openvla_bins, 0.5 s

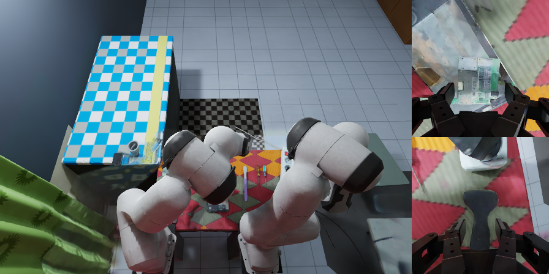R 380 285 1122, -1 49 87, 96 24 -12, 42. L 47 220 1178, -2 49 87, -84 -47 25, 70. Camera 1156, 1 -49 -87

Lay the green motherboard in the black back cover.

128 128 128 128 128 128 127 129 127 127 128 130 128 117
